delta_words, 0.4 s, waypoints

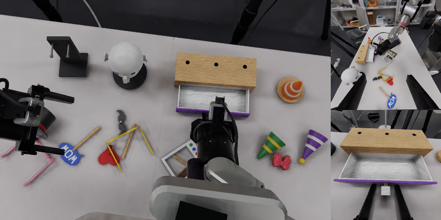R 130 906 201, 6 64 76, 100 1 -9, 33. L -198 629 128, 85 52 -9, -11 1 -99, 88. Camera 934, 0 97 24, 100 0 0

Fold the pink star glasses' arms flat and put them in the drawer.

R up 2 near 5 tipaway 0 open 2
